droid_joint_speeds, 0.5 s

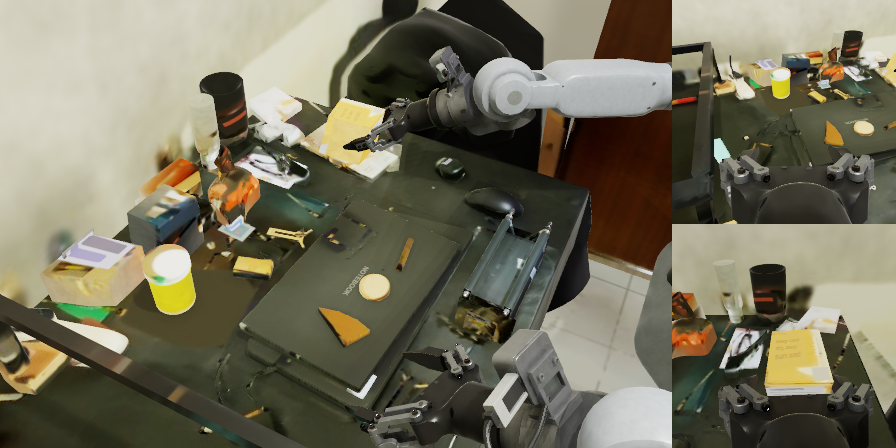R joints -51 58 -2 99 50 -29 29, 597 -185 59, 84 6 -54, 6 -100 -1, 90. L joints 121 -70 -71 -137 -27 29 28, 302 323 172, 79 -23 -57, -28 -96 0, 90. Camera 159 675 771, 35 -63 -70, -87 -49 0

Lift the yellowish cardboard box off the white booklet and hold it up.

[0.01, -0.01, -0.02, 0.00, 0.01, -0.01, 0.02, 0.45, -0.05, 0.07, 0.05, -0.03, 0.04, 0.08, -0.05, 0.11]
